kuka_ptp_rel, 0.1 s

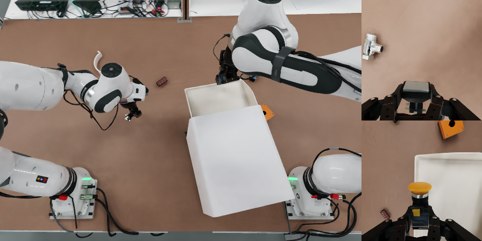R joints -2 -9 42 -123 17 119 107, 376 -142 298, -5 15 -99, -96 -27 1, 32. L joints -13 2 -27 -151 2 152 6, 327 260 74, -2 0 -100, -73 -69 1, 52. Camera -78 8 1035, 35 2 -94, 0 -100 -2

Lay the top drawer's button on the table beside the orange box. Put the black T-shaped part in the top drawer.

R: PTP_REL {A1 0.21, A2 -1.65, A3 -1.60, A4 -0.90, A5 0.64, A6 -1.05, A7 -1.39}
R: GRIP(0.0)
L: PTP_REL {A1 -0.54, A2 -0.75, A3 -0.33, A4 1.25, A5 -0.31, A6 -1.91, A7 -0.36}
L: GRIP(11.1)
